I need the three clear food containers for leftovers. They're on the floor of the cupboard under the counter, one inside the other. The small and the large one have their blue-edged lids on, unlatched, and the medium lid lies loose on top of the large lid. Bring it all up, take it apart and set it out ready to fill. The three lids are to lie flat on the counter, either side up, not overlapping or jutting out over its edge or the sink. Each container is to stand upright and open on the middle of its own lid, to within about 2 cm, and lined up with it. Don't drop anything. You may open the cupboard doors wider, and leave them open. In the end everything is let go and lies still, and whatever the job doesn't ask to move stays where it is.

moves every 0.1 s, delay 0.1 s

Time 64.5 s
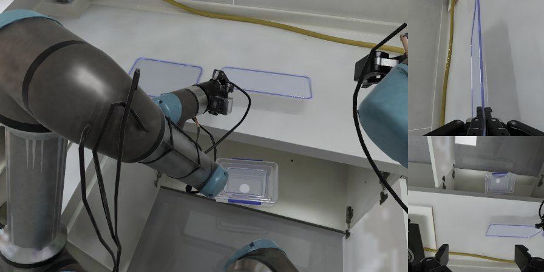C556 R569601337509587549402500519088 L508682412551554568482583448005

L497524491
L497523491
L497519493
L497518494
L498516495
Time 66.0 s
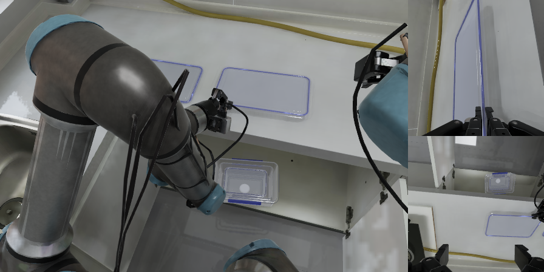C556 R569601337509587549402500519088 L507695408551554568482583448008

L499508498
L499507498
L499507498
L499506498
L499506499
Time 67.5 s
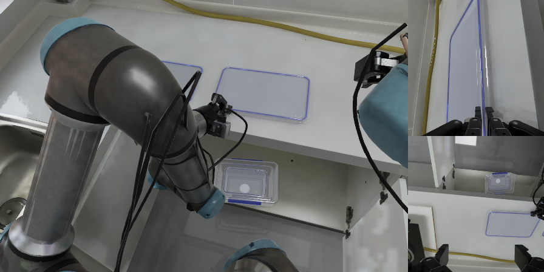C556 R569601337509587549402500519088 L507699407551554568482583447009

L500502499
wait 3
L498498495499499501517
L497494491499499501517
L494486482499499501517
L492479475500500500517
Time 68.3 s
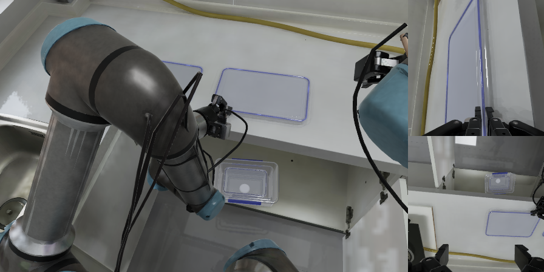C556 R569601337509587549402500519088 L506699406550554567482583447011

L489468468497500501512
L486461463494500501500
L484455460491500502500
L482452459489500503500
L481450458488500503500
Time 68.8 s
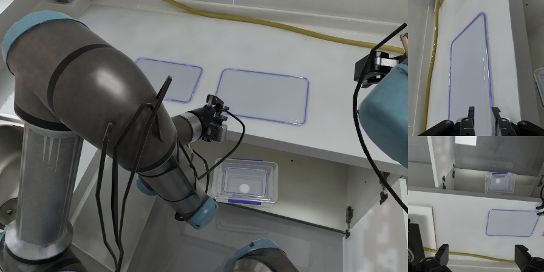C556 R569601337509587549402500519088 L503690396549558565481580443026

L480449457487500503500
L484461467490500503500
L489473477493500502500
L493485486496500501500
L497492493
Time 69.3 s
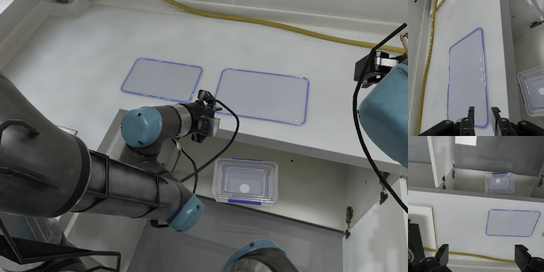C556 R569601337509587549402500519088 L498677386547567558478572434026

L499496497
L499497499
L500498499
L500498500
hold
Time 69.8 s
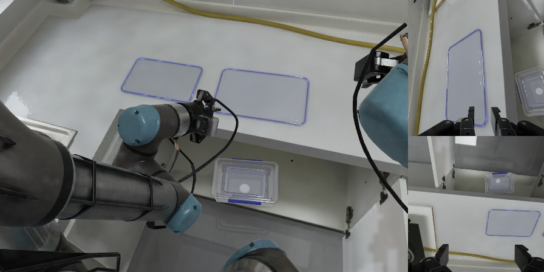C556 R569601337509587549402500519088 L497676384547567557478571434026

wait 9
L500505500501501501500
L500517498501502502500
L500536496501505505500
L498558491501508507500
L496578486501512510500
L492592479500514512500
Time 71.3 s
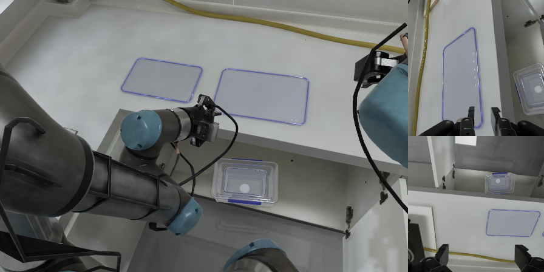C556 R569601337509587549402500519088 L497685384547569556472571436026

L486600473500516513500
L480602467500517513500
L476597463501517513500
L474587461501516512500
L475571464501513510500
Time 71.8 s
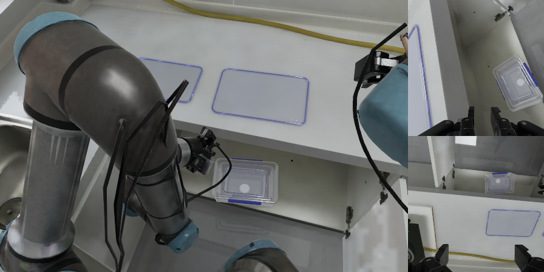C556 R569601337509587549402500519088 L494711376546574549455567442026

L479552471500510507500
L485534480500507505500
L491520487500504503500
L495511493
L497505496
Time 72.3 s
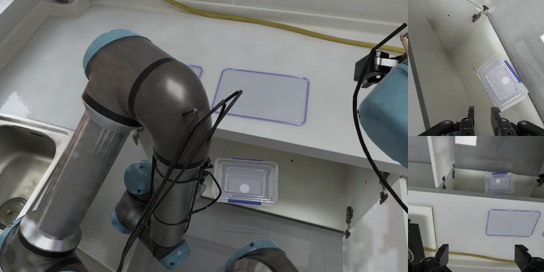C556 R569601337509587549402500519088 L488727369545577545444564447026

L498503497
L499502498
L499501498
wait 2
L500504501
L503512506500502502500
L507526515501504505500
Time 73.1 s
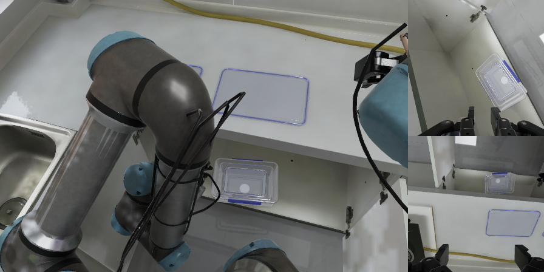C556 R569601337509587549402500519088 L488727368545577545444564447026

L511542526502507508500
L515560537502510511500
L517577547503513514500
L518592555503515517500
L517605562503518519500
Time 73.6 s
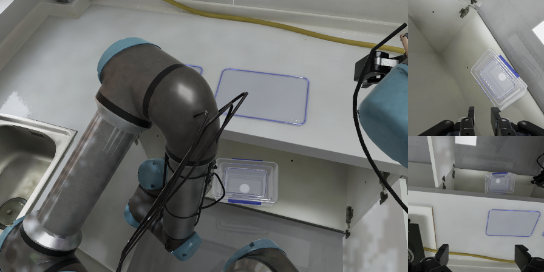C556 R569601337509587549402500519088 L491741377542580543435560454026

L514615566503520520500
L509591551502516516500
L506596552501517516500
L502601552501519517500
L499612556500521518500
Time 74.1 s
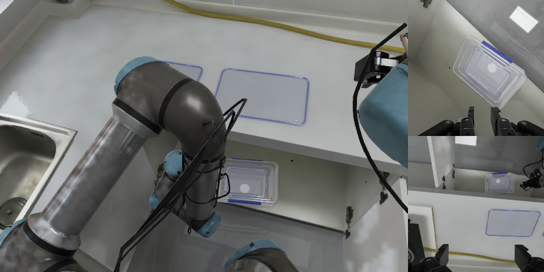C556 R569601337509587549402500519088 L496770394534586539418547469026

L497590544500517514500
L494594543499518514500
L490595541499519514500
L486601541498521515500
L482602539498522515500
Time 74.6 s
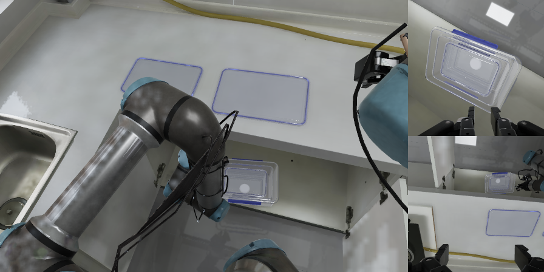C556 R569601337509587549402500519088 L495803410526591533406532488026

L480598535497521514500
L479589529497519513500
L480576523497517511500
L482561517498514508500
L486544511498510506500
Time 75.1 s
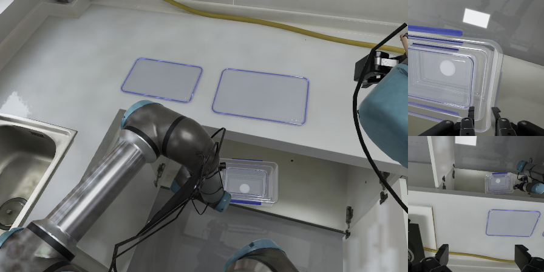C556 R569601337509587549402500519088 L490829420520595526402518507026

L490529506499507504500
L494517503499504502500
L496510501
L497505500
L498503499
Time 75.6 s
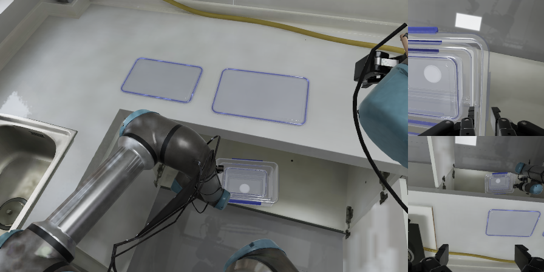C556 R569601337509587549402500519088 L488836422518595524402516513026

L499502499
L499502498
L499502498
L499502498
L499502499
L499502499
L499502499
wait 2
L501507499500500500518
L502512498500500500518
L504517498500499500518
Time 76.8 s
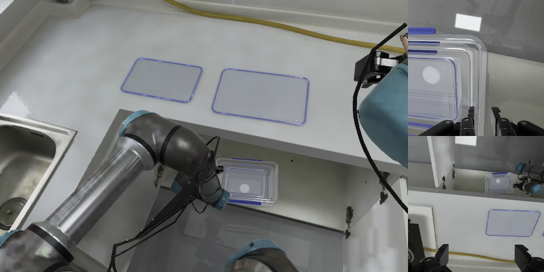C556 R569601337509587549402500519088 L487837422518595524402516513026

L505520497500499500518
L505516498500499500507
L504516498
L504515499
L504516499
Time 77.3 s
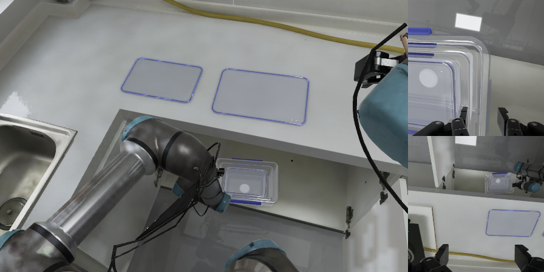C556 R569601337509587549402500519088 L488842421518595524402516512044

L504516500
L504515500
L503514500
L503513500
L503511500
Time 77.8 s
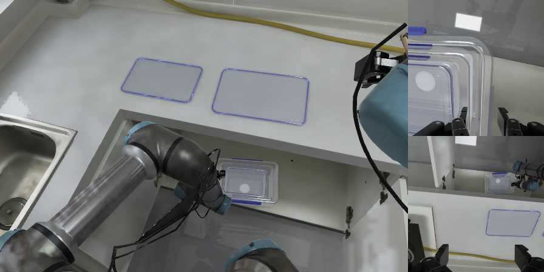C556 R569601337509587549402500519088 L489847421518595524402516512044

L502510499
L502509499
L502508499
L502508500
L502507500
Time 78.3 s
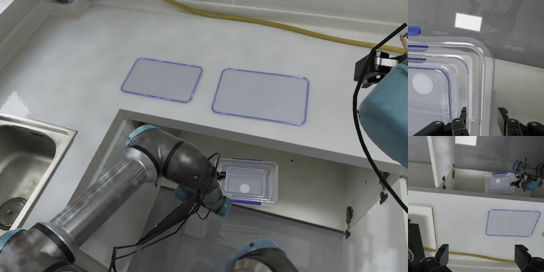C556 R569601337509587549402500519088 L490850421518595524402516512044

L502506500
L502505500
L502505500
L502504500
L502504500
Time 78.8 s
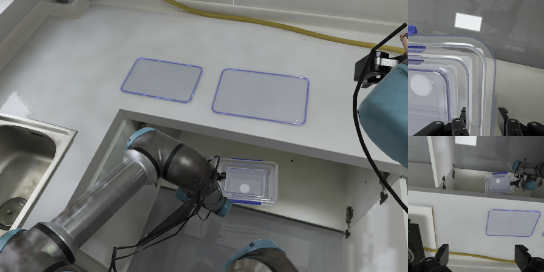C556 R569601337509587549402500519088 L490852421518595524402516512044

L502504500
L502504500
L501504500
L501504500
L501504500
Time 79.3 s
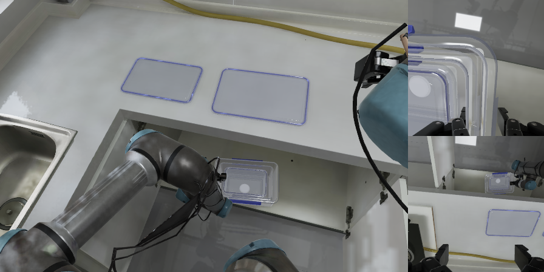C556 R569601337509587549402500519088 L490853421518595524402516512044

L501504500
L502504500
L502503500
L502502500
hold
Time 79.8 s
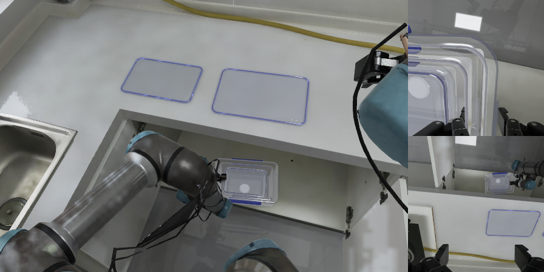C556 R569601337509587549402500519088 L490854421518595524402516512044

hold
hold
hold
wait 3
L499499500500500500460
L499499500500500500460
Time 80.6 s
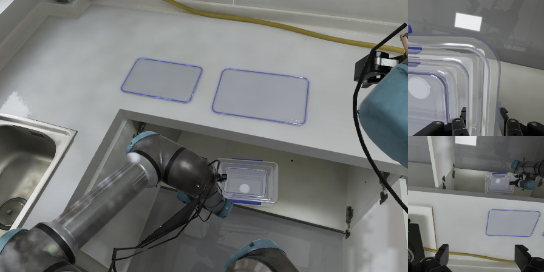C556 R569601337509587549402500519088 L491854421518595524402516512044

L499499500500500500460
hold
L500499501500500500467
L500499501500500500483
L501499502500500500495
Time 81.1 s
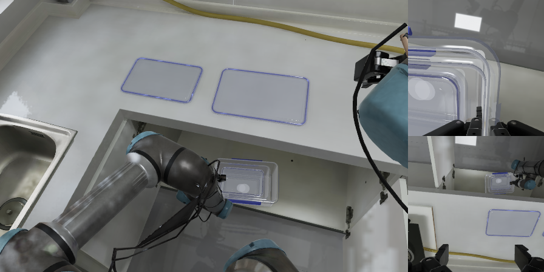C556 R569601337509587549402500519088 L490855420518596523402515512005

L501499502500500500495
L501499502500500500495
L500499502
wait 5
L496479494500501500495
L492460486
L483445472500503500495
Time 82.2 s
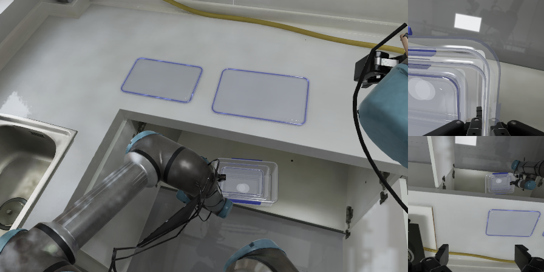C556 R569601337509587549402500519088 L490852420518596523402515512005

L476436461500503500495
L471434452500504500495
L467433447500504499495
L474449458500504499495
L473449457500504499495
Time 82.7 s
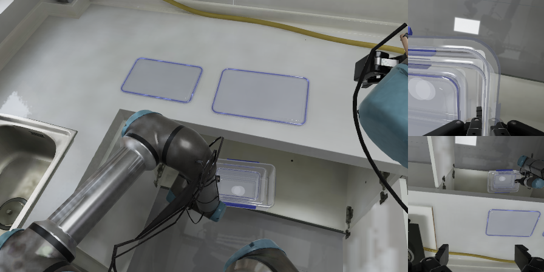C556 R569601337509587549402500519088 L483836409518596523402515515005

L472449455500504500495
L469444450500504500495
L466440446500504500495
L465437444500504500495
L473451456500503500495
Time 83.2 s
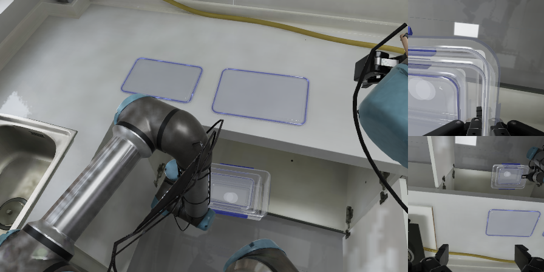C556 R569601337509587549402500519088 L473818394520596522403515520005

L472450456500504500495
L472449455500504500495
L469444450500504500495
L466440446500504500495
L465437444500505500495
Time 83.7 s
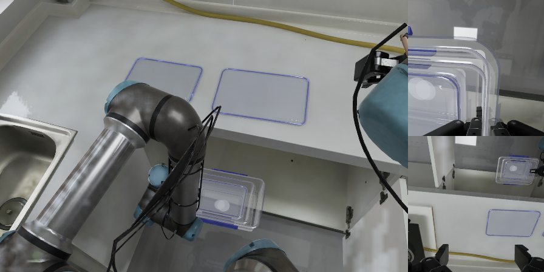C556 R569601337509587549402500519088 L463802380520596521404515524006

L473451457500504499495
L475447459500503499495
L476443462500503499495
L479432465
L481423468500503500495
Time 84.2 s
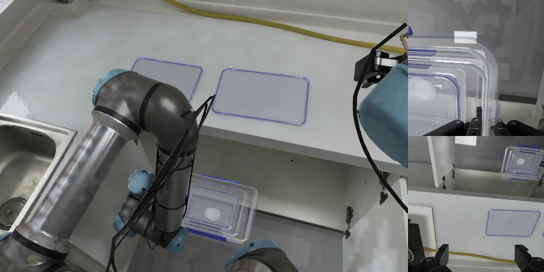C556 R569601337509587549402500519088 L456787369521596520405516527006

L486415476
L490411483
L493431488
L496430492
L497428494
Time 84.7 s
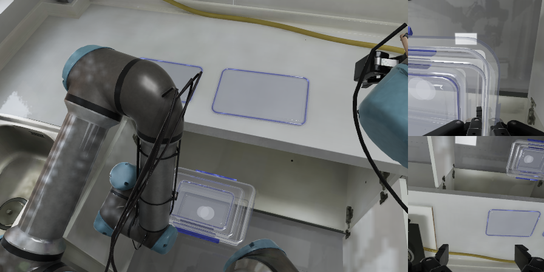C556 R569601337509587549402500519088 L452763363522596520406515529006

L499421496
L499414497
L499410497
L499409497
L499408496
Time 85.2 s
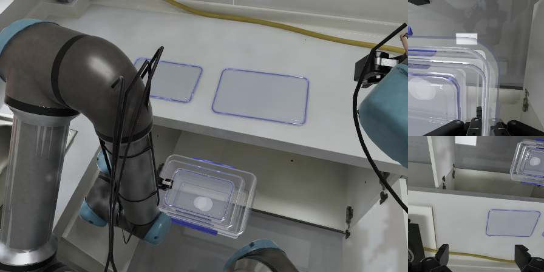C556 R569601337509587549402500519088 L451736362522596520406515529006

L499408496
L499430496
L499430496
L499428496
L500420498
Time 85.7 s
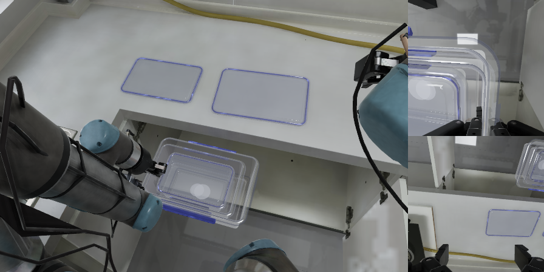C556 R569601337509587549402500519088 L451712362522596520406515529006

L500413499
L500409498
L500430498
L500429498
L500450498
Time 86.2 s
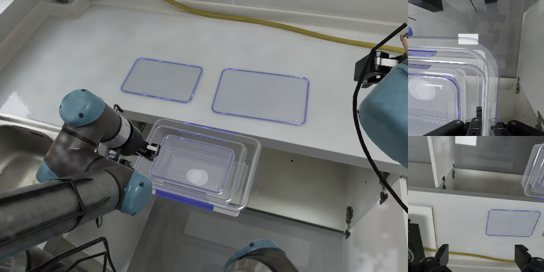C556 R569601337509587549402500519088 L451688362522596520406515529006

L500465499
L500480499
L500490499
L501495499
L501498500
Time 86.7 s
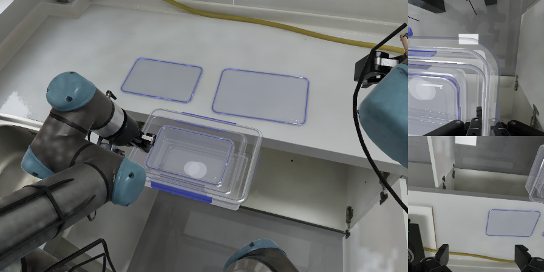C556 R569601337509587549402500519088 L451679361522596520406515529006

hold
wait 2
L504498505
L512494519
L524489540500499500495
L539485565
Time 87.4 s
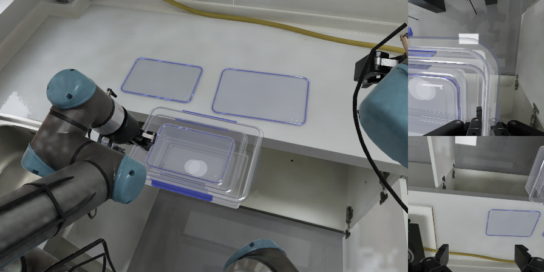C556 R569601337509587549402500519088 L452678363522596520406515529006

L555484589500497500495
L568487609500497500495
L556492589
L564500597
L569509602500497500494
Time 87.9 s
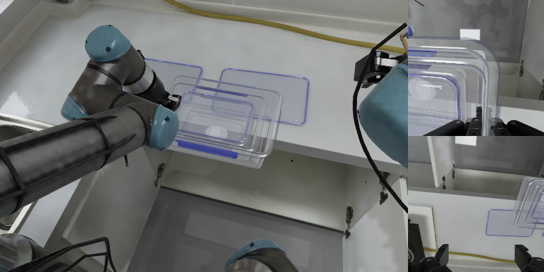C556 R569601337509587549402500519088 L469674390521596521405516527006

L577517610
L562517588
L561523585
L557528577500498500495
L553529569
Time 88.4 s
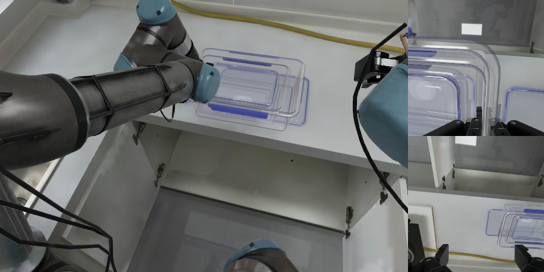C556 R569601337509587549402500519088 L489678418521595521404516525006

L543526555
L529519537
L518513521
L509507511
L505504505
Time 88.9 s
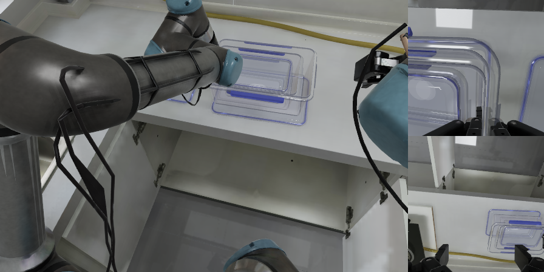C556 R569601337509587549402500519088 L499684431521595521404516524006

L502503502
L501502501
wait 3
L501503499
L501504499
L501505499
L501505499
L501506499
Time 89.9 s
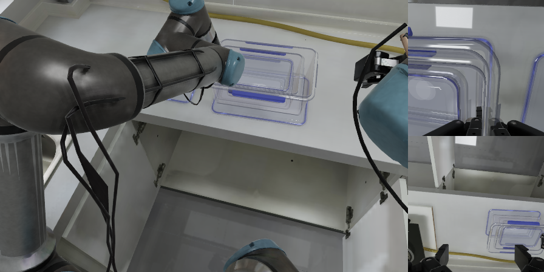C556 R569601337509587549402500519088 L500685432521595521404516524006

L501506499
L501506499
L501505499
L501505500
L501505500
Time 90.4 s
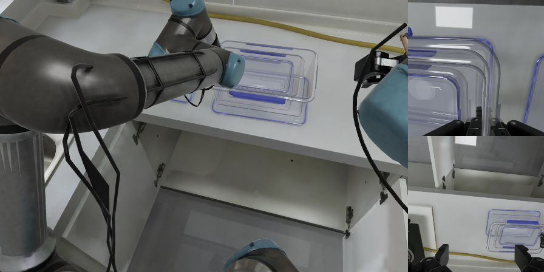C556 R569601337509587549402500519088 L500686432521595521404516524006

L501505499
L501505499
L501505499
L500505499
L500505499
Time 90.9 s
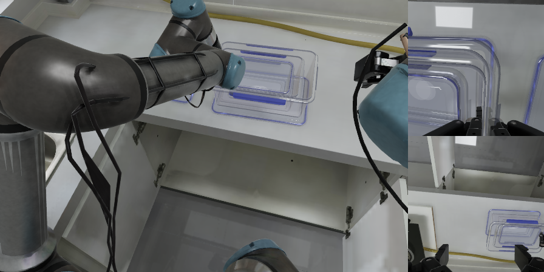C556 R569601337509587549402500519088 L501687432521595521404516524006

L500504499
L500503499
hold
hold
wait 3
L500500500500500500540
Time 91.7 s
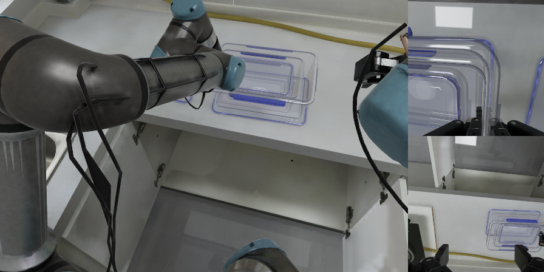C556 R569601337509587549402500519088 L501689432521595521404516524006

L500499501500500500540
L500499501500500500540
L500499501500500500540
L500499500500500500540
L500500500500500500540
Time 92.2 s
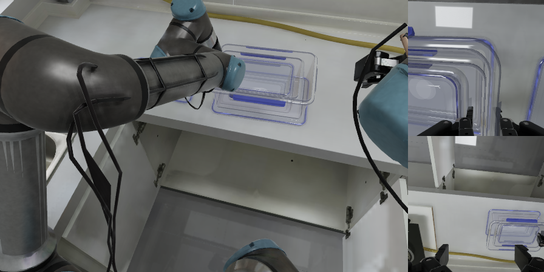C556 R569601337509587549402500519088 L501688432521595521404516524044

L500500500500500500540
L500500500500500500540
L500500500500500500536
L500500500500500500523
L500500500500500500508
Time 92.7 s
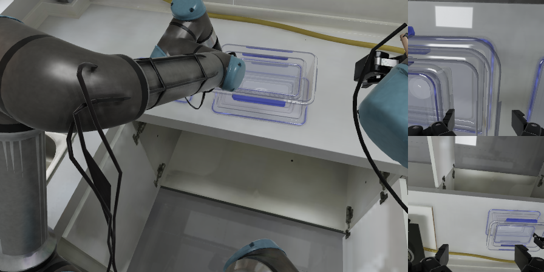C556 R569601337509587549402500519088 L501688432521595521404516524085

hold
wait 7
L506500499
L511500497
L517500496
L518500496
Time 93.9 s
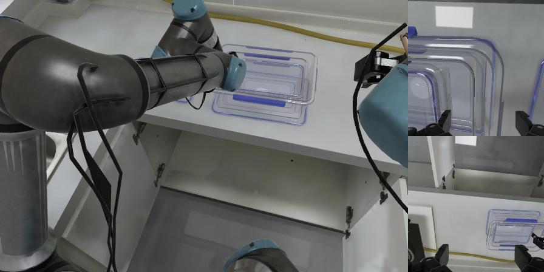C556 R569601337509587549402500519088 L502688431521595521404516524087

L513480497499500500500
L506460498
L509451497493501496500
L514446496488503492500
L519452495483504489500
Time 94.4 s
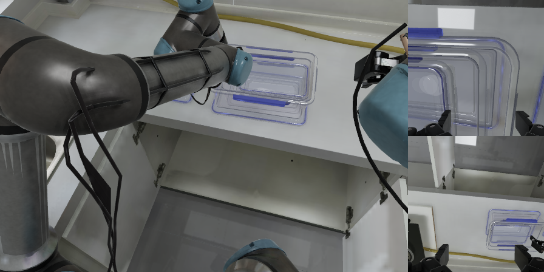C556 R569601337509587549402500519088 L506682430522596519404517523087

L523457494480505487500
L525461493478506486500
L527465492477506485500
L520474494482505488500
L514482496488503492500
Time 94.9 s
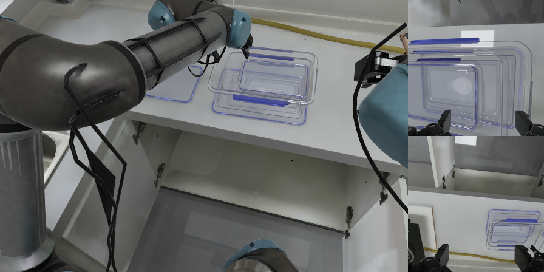C556 R569601337509587549402500519088 L514668428536593496409536523087

L507490498493502495500
L503495499497501498500
L501498500
hold
hold
